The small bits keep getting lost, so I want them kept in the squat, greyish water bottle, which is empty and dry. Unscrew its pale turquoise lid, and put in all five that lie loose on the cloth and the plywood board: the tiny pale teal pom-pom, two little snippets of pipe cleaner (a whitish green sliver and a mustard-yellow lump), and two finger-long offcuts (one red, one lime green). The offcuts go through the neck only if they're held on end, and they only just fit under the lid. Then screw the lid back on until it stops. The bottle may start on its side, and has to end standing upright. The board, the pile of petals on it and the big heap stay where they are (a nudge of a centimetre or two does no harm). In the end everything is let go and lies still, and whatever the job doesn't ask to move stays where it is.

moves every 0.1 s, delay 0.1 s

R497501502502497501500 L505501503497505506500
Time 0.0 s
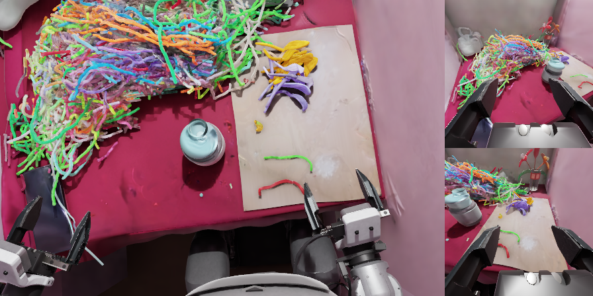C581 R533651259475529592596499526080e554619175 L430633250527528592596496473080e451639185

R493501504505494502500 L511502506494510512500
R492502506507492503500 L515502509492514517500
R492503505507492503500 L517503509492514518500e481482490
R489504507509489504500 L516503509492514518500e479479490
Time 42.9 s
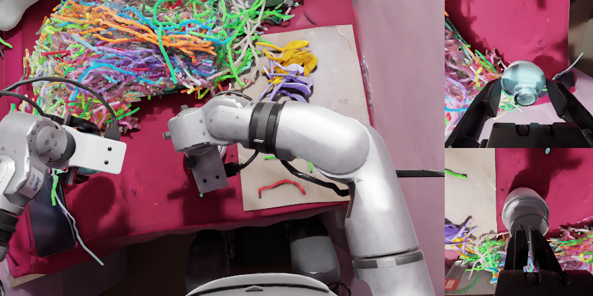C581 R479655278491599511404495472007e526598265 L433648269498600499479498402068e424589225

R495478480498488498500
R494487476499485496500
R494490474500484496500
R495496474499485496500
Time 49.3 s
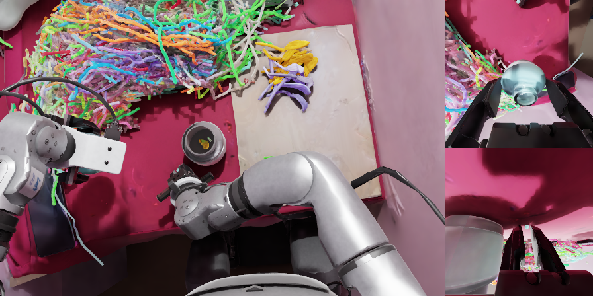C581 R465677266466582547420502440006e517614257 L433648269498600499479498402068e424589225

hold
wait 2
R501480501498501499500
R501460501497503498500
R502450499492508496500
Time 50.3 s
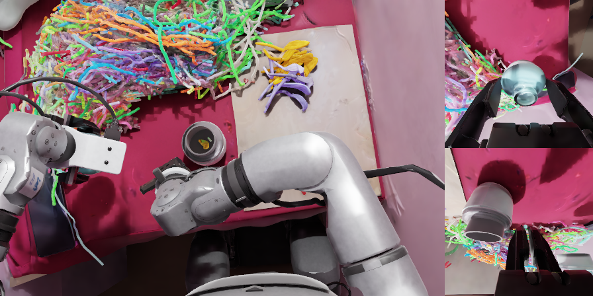C581 R468656268481589541411502454006e519601262 L433648269498600499479498402068e424589225

R516471508486518497500
R516480511486517497500
R514487512488515498500
R512492511490512499500e507486502
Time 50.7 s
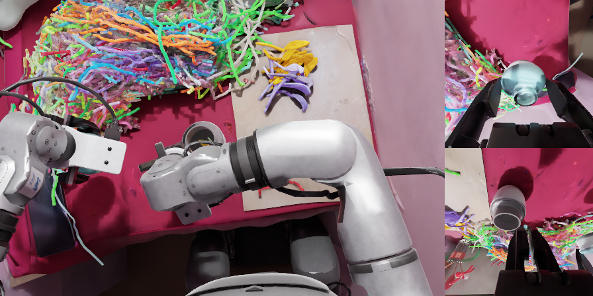C581 R474649272492595529404501472006e523596264 L433648269498600499479498402068e424589225

R509495509492509499500e504486501
R509498508493508499500
R507501507494507499500
R506499508495506500500
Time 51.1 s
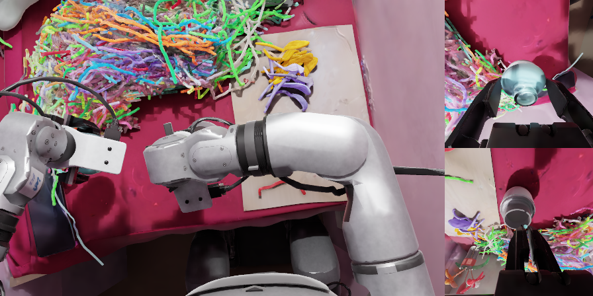C581 R477649274496597523402501480006e524594264 L433648269498600499479498402068e424589225

R505499507495506499500
R505499507496506500500e501493500
R504499506496505500500e500492500
R503498504497503500500
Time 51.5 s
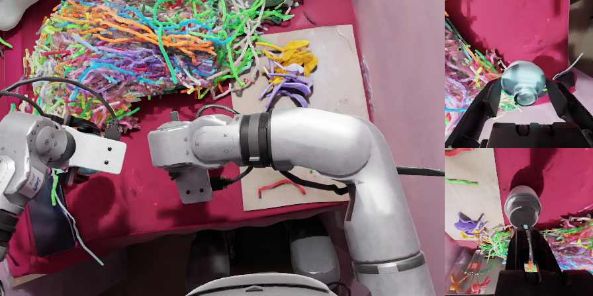C581 R479650276499598519401502486006e525594264 L433648269498600499479498402068e424589225

R501497503498503500500
R499496502
R499495502
R499495502
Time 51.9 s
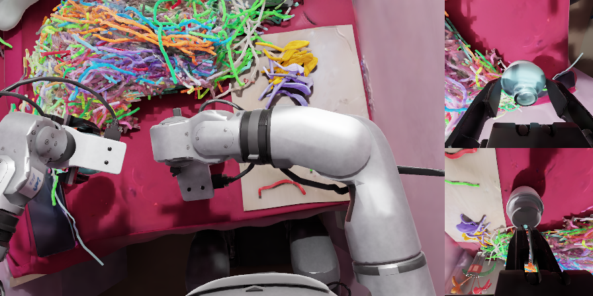C581 R480650277500598517401502487006e525593264 L433648269498600499479498402068e424589225

R498495502
R499497501
R499498501
hold
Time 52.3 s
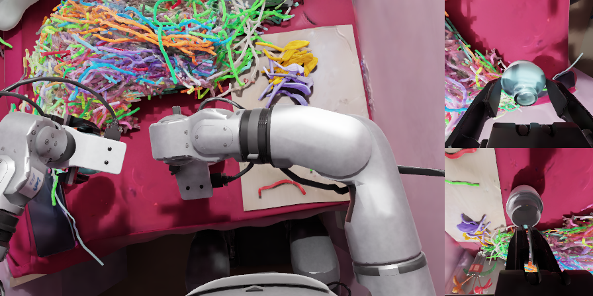C581 R480649277500598517401502489006e525592264 L433648269498600499479498402068e424589225

hold
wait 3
R500510501
R500520501
R501519502
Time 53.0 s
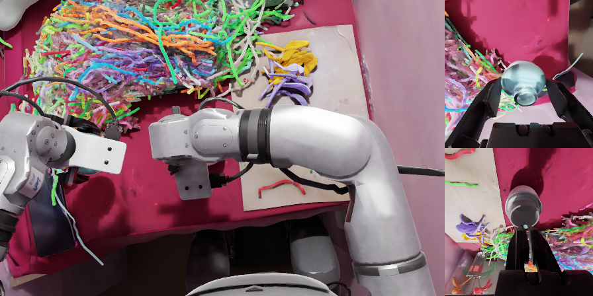C581 R479652276499599516401501489006e524593264 L433648269498600499479498402068e424589225

R502518503
R501517503
R501519502
R501514503
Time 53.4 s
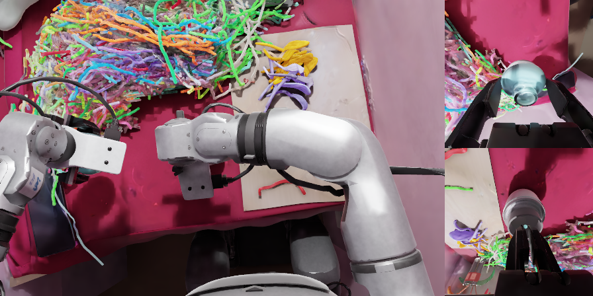C581 R479656277499599516401501489006e524596264 L433648269498600499479498402068e424589225

R502512504
R501511502
R502511502
R501511501
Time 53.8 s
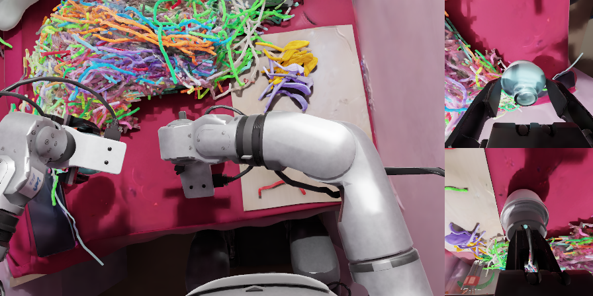C581 R479660277499599516401501490006e523599264 L433648269498600499479498402068e424589225

R502511502
R502510502
R502507501
R501505500
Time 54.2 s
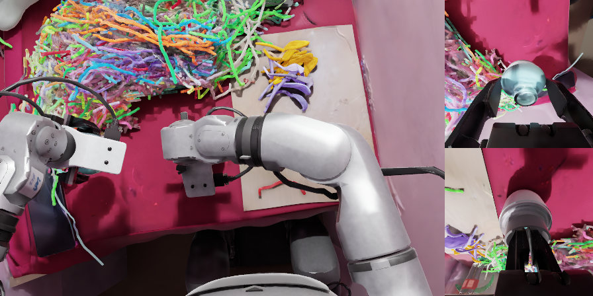C581 R479663278499599516401501490006e522600263 L433648269498600499479498402068e424589225

R501503500501498499505
R501503500501499499505
R502503500
R502503500
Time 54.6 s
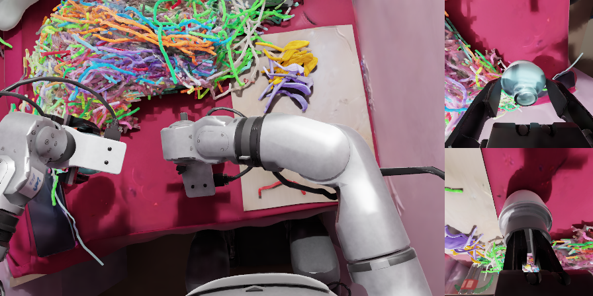C581 R479663278499599517401501489009e522600263 L433648269498600499479498402068e424589225

R501502500
hold
hold
hold
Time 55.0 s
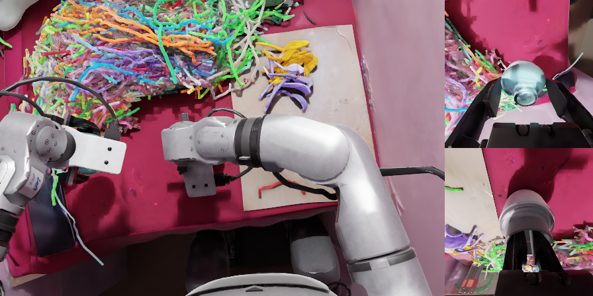C581 R479664278500598517401501489009e522600263 L433648269498600499479498402068e424589225

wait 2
R500484499
R500468498
R502462498500496501500
R504467496499493501500
R509480495500487499500
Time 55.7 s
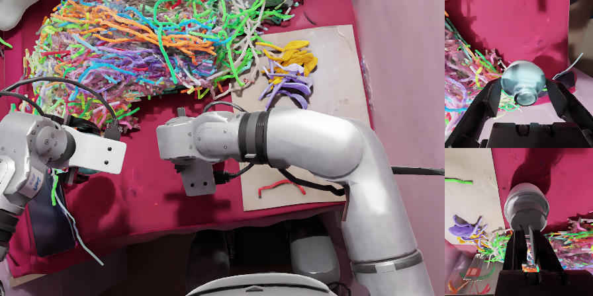C581 R480654279499598520401502487009e525595264 L433648269498600499479498402068e424589225

R511488495501484499500
R513494496502481498500
R514496499503480498500
R515497500504480498500
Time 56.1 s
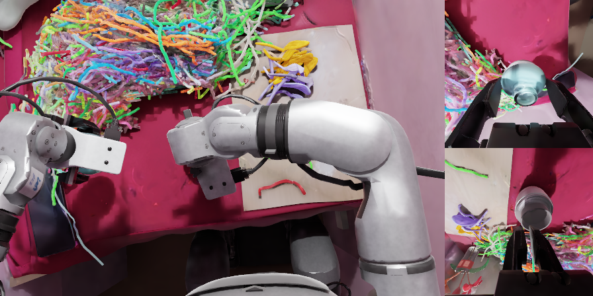C581 R486650278497598520406505466009e530591265 L433648269498600499479498402068e424589225

R515497500504480498500
R515498500504479498500
R515499500503480498500
R516501500502480497500
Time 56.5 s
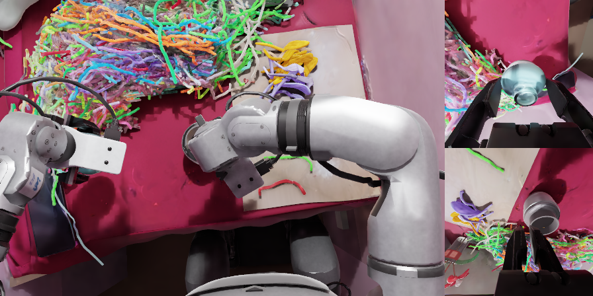C581 R490650278495597523415508448009e535589266 L433648269498600499479498402068e424589225

R516503500501480496500
R515506499500481495518
R516508500500482494518
R517511500498483492510
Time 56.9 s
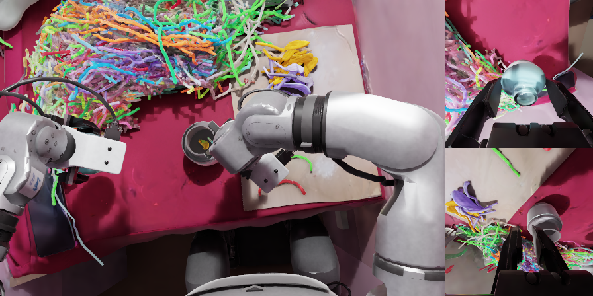C581 R496652277493597521432511428026e538588266 L433648269498600499479498402068e424589225

R518515501497483491500
R518518500496484490500
R518519499495485489500
R518518499494486488500
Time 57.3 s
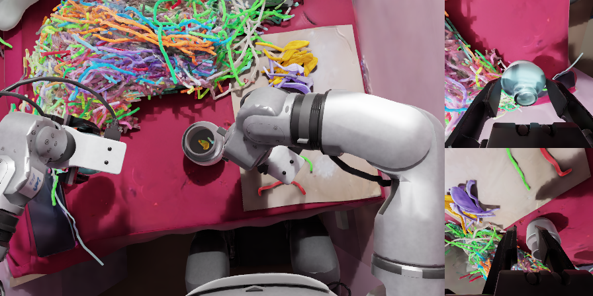C581 R501658277500599516449513415027e536590266 L433648269498600499479498402068e424589225

R518517499494487487500
R518515498493488487500
R518513497493488486500
R518511497493489486500
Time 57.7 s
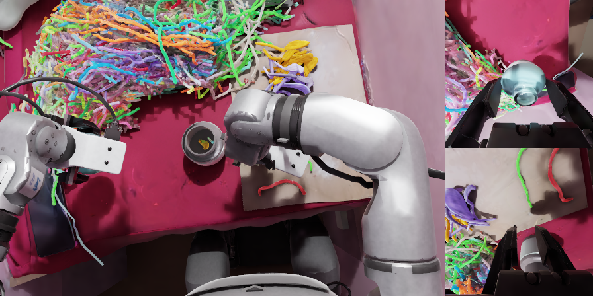C581 R505664275512599508467511406027e531593266 L433648269498600499479498402068e424589225

R518510496493490485500
R514506499495494490500
R513504500496495490500
R512504499496495491500
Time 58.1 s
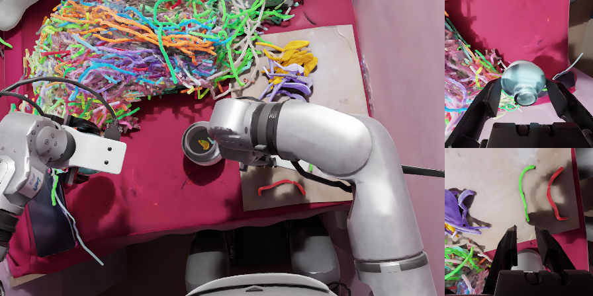C581 R509666273523597501478507403027e526595265 L433648269498600499479498402068e424589225

R512505498496494490500
R510503501498497493500e488495496
R509502501498497493500e487494496
R509503500497497493500
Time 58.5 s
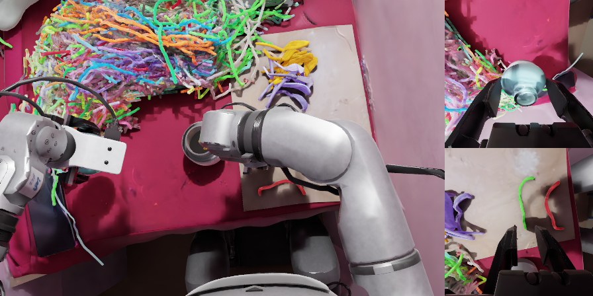C581 R511668272531595499485504401027e522596264 L433648269498600499479498402068e424589225

R510505497496497492500
R510504502498496492500
R508502503499497494500
R507500505501499497500
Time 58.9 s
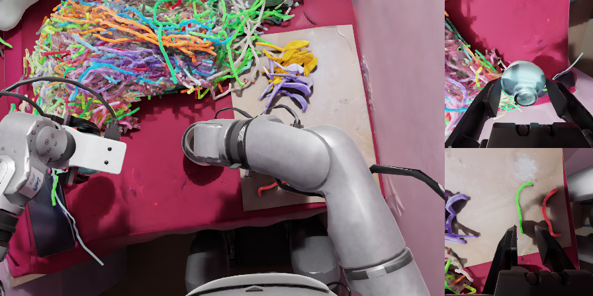C581 R512669270538593495490499400027e518596262 L433648269498600499479498402068e424589225

R505499505
R504499504
R503499502
R503499502
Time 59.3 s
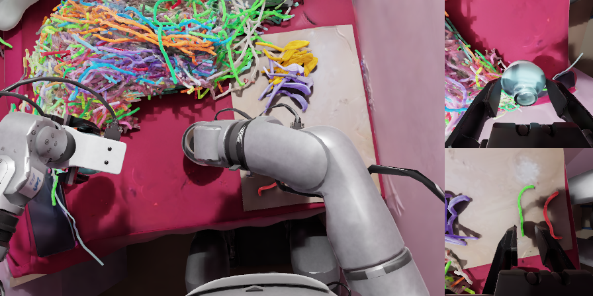C581 R513669270539592496491499400027e518596262 L433648269498600499479498402068e424589225

R503499502
R502499501
hold
hold
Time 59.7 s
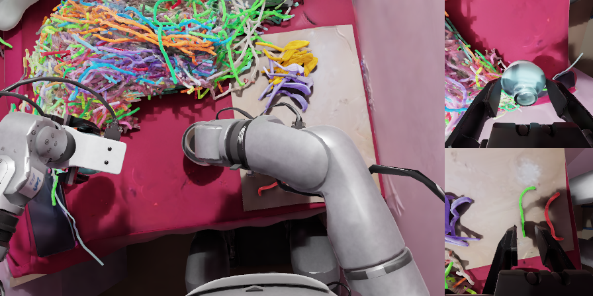C581 R513669271539592496491500400027e518596262 L433648269498600499479498402068e424589225

hold
R502505501500501499493
R502509501500501499493
R502512502
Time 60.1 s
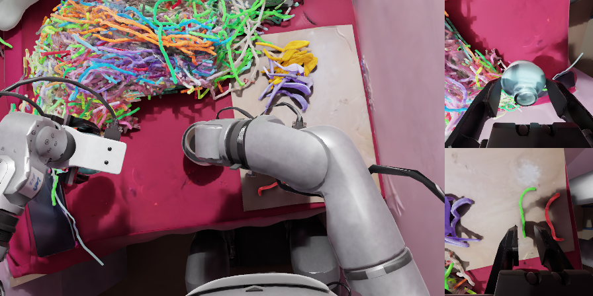C581 R514670271540592496490500401023e518596262 L433648269498600499479498402068e424589225

R500508503
R501507503
R500508503
R501510502
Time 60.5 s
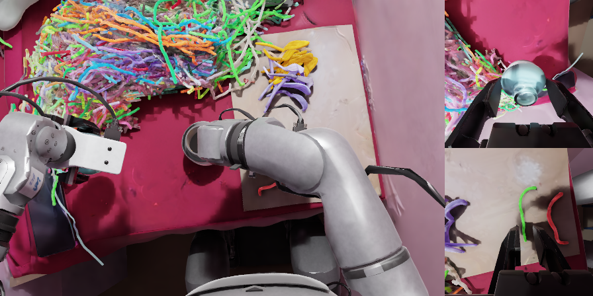C581 R514673271540591495489500401021e518599262 L433648269498600499479498402068e424589225

R501510503
R501508503501500501500
R500505502
R499502502e496498498
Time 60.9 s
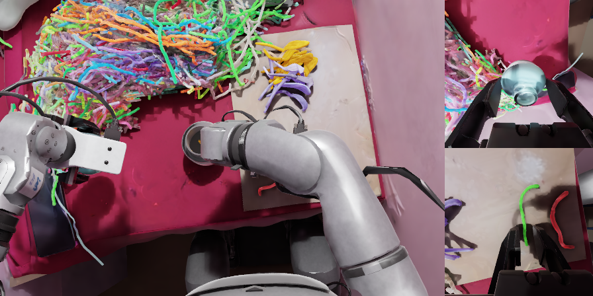C581 R515675271540592495489500401021e518601261 L433648269498600499479498402068e424589225

R499501501e496498498
hold
R499502498
hold
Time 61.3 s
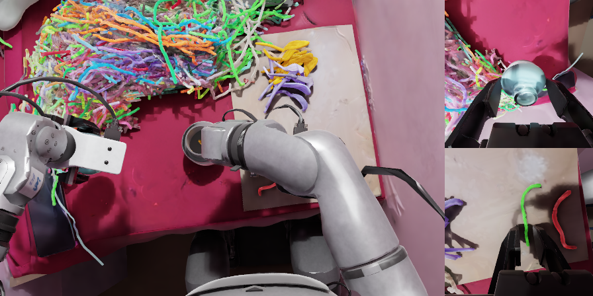C581 R515675271540592496489500401021e517600261 L433648269498600499479498402068e424589225

hold
hold
hold
hold
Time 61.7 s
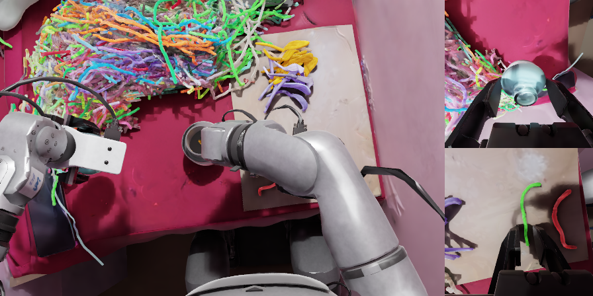C581 R515676271539592496489500401021e517600261 L433648269498600499479498402068e424589225

R500500500500500500485
R500500501500500500485
R500500501500500500494
hold
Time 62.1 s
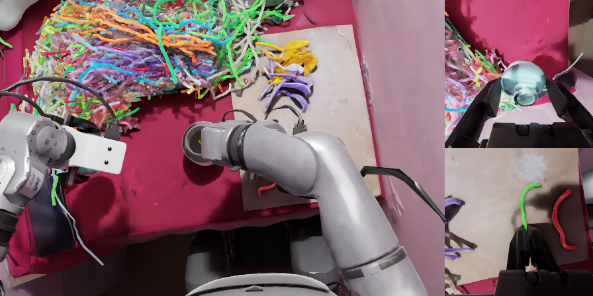C581 R515676271539592496489500401004e517600261 L433648269498600499479498402068e424589225

hold
hold
R498482501501500502500
R496465502502500505500
R492459501503500511500
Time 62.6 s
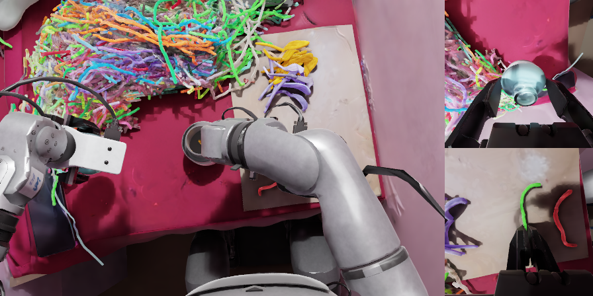C581 R514670274537593499488503401004e519596262 L433648269498600499479498402068e424589225

R486467496502499515500
R481472496503498519500
R478473500505499520500
R475473499505499521500
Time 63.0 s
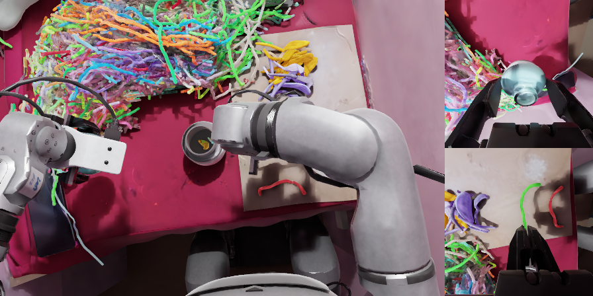C581 R511660275522598504487507401004e527585264 L433648269498600499479498402068e424589225

R474472500506499522500
R473471501507499522500
R470471500507499522500
R468471500507499521500
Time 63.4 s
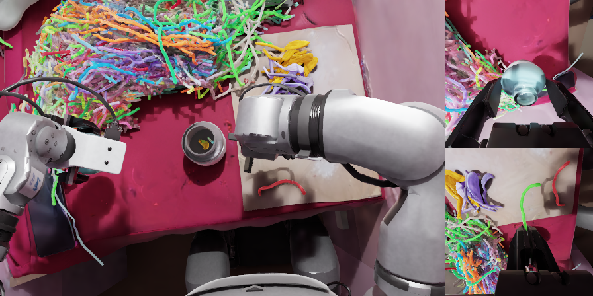C581 R503649277495599514484514402004e538578263 L433648269498600499479498402068e424589225

R467471500508500521500
R466473500508500522500
R466475500507500522500
R465478500507501522500
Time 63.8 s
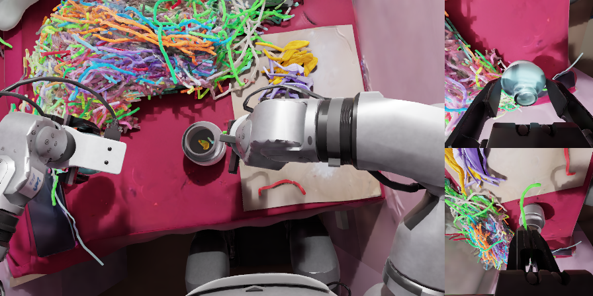C581 R494641278473593525479520404004e543576262 L433648269498600499479498402068e424589225

R464482499507501522500
R474487498504501516500
R476489499504500515500
R476491501505501514500
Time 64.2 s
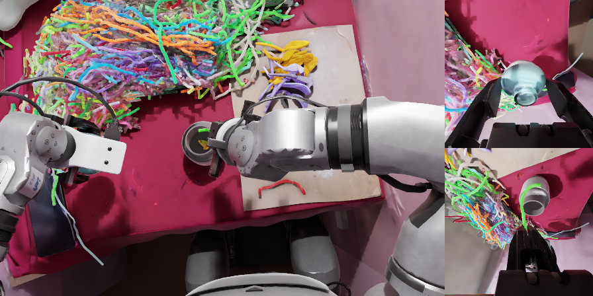C581 R485637278457585530474520406004e545579263 L433648269498600499479498402068e424589225

R475491501506501515500
R481491501504500511500
R484491500504499510500
R485492500503499509500
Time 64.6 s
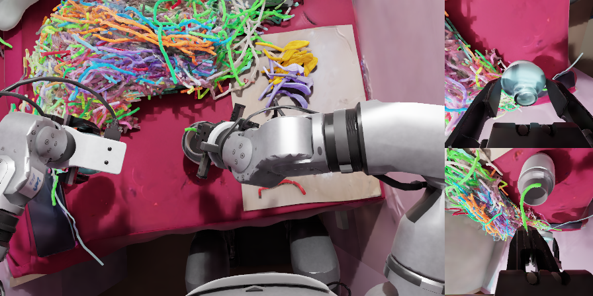C581 R480637278449579534470521407004e545581263 L433648269498600499479498402068e424589225

R484492499503500509500
R485491500503500509500
R486492500503500509500
R487492500503500508500
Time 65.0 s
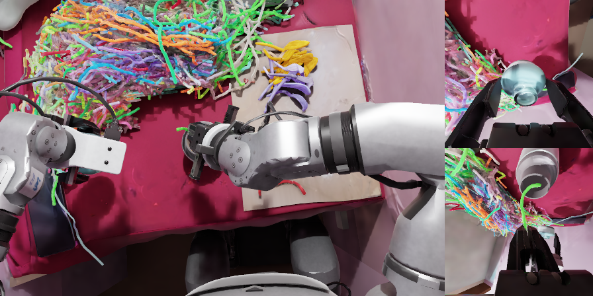C581 R477637279443573537468521408004e544584264 L433648269498600499479498402068e424589225

R487492499503499508500
R490492499503499506500
R492492500502499504500
R494492499501499503500
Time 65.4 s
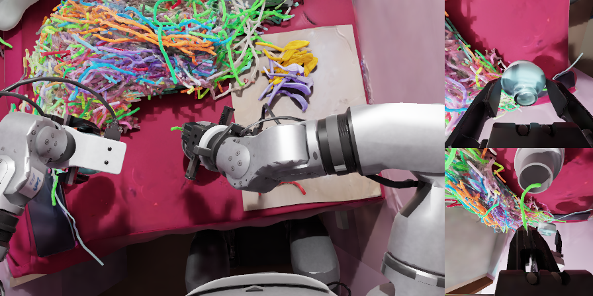C581 R475636279440570538467522408004e544585265 L433648269498600499479498402068e424589225

R495493500501499503500
R495493500501499503500
R496493500501499503500
R497495500
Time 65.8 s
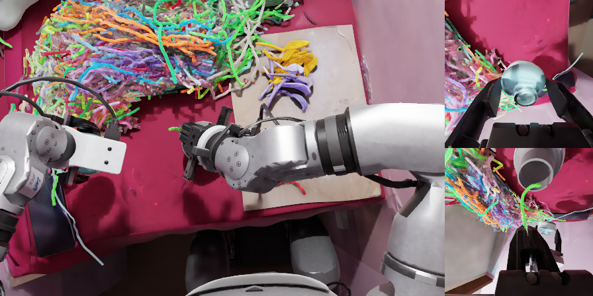C581 R474636279439569538467522408004e544585265 L433648269498600499479498402068e424589225

R498497499
R499499499
hold
hold
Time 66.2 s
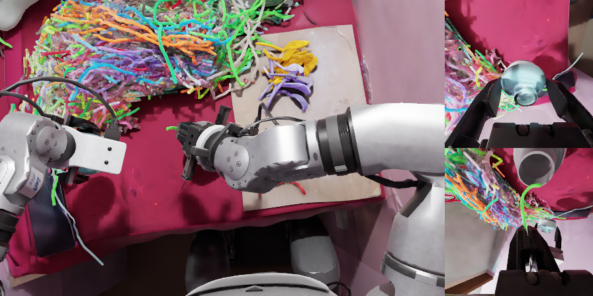C581 R473635279438568538467522408004e544587265 L433648269498600499479498402068e424589225

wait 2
R502511499
R503523497
R505532497
R504531496
R503520498
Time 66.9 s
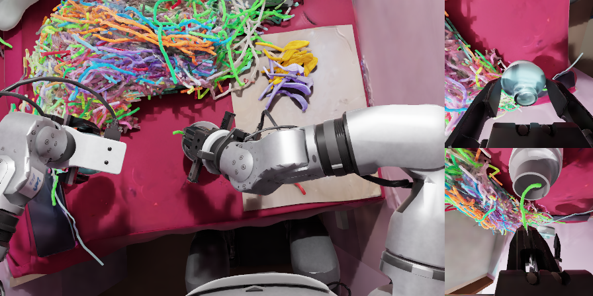C581 R475644278438568538466520408004e545592265 L433648269498600499479498402068e424589225

R502517500
R503516502
R503518501
R502512500
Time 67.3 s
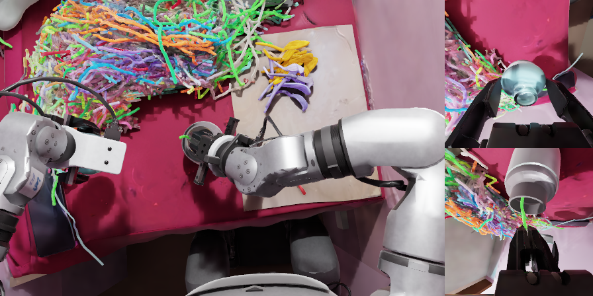C581 R476649278438568538466521408004e545596265 L433648269498600499479498402068e424589225

R502510501
R502509501
R502510501
R501510502
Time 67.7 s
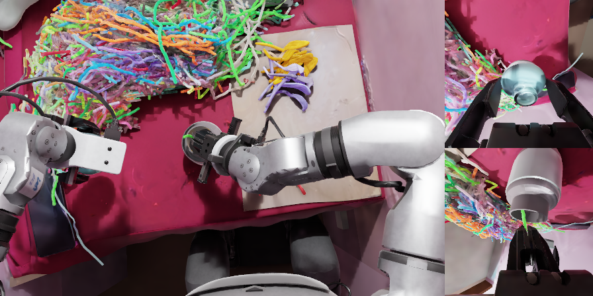C581 R477652279438568539466522409004e545599265 L433648269498600499479498402068e424589225

R501510501
R502510501
R501506500
R500504499
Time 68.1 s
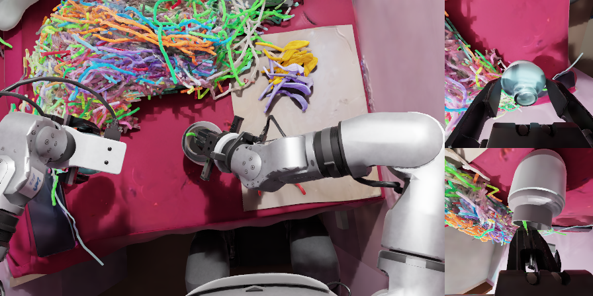C581 R477655280438568539466522409004e546600265 L433648269498600499479498402068e424589225

R500502498500500499507
R500502498500500499507
R500502498500500499505
R500502497
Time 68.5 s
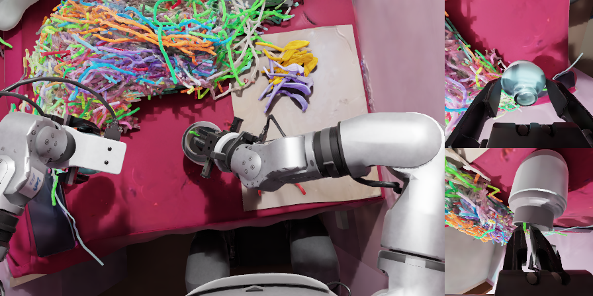C581 R477655280438567540466522409010e545600265 L433648269498600499479498402068e424589225

R501502498
R501501499
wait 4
R502487499499499499500
R504473497499499498500
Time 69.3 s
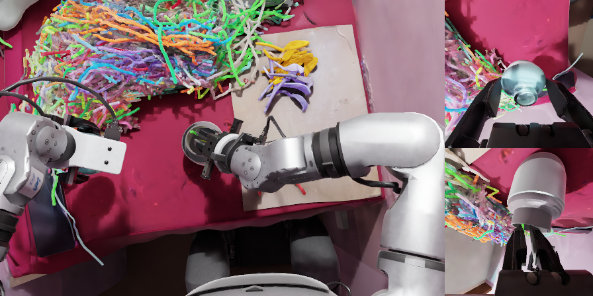C581 R477655280439568539467523409010e546598265 L433648269498600499479498402068e424589225

R512476493497498492500
R519487487495497488500
R525496486494497484500
R526498485494497484500
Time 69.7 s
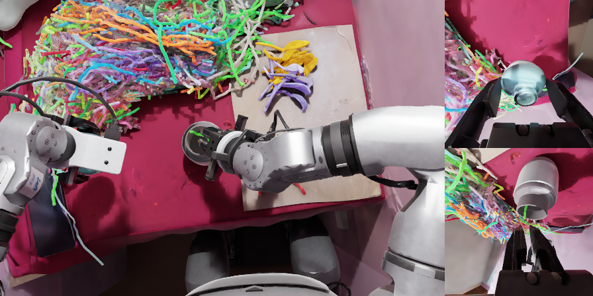C581 R481648278444575536471524407010e547591265 L433648269498600499479498402068e424589225

R526501485493497484500
R527503486493498484500
R529508487492500484500
R531512487492501484500
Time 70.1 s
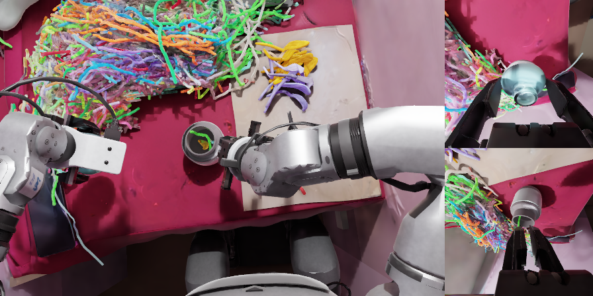C581 R490647273458586529480522405010e547584264 L433648269498600499479498402068e424589225

R532518487491503485517
R533521487491504485517
R533524488490505485510
R534526487490506485500
